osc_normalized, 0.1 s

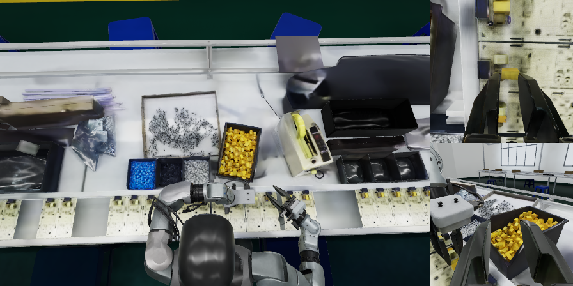R 222 -204 208, 68 73 10, 73 -68 -1, 28. L 200 -86 102, 0 -34 -94, -100 -3 1, 16. Camera 78 3 1079, 34 -1 -94, 1 -100 1

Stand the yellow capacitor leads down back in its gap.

[0.000, 0.000, 0.000, 0.000, 0.000, 0.000, 0.31, 0.000, 0.001, -0.005, 0.000, 0.000, 0.000, 1.00]
